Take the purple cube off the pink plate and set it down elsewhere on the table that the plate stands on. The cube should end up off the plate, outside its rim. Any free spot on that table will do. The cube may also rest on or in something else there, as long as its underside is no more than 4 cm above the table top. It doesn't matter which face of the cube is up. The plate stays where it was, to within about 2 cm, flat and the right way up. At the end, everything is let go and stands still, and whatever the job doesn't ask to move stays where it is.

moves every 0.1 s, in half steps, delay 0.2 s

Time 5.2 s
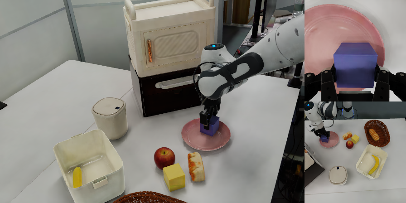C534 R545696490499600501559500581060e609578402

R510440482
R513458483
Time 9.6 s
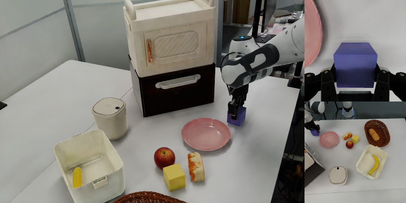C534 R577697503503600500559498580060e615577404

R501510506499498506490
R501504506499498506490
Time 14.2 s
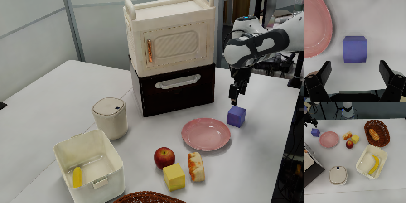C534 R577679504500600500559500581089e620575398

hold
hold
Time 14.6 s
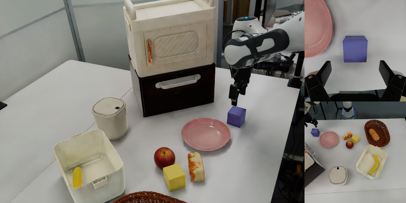C534 R577680504501600500559500581089e620575398

done
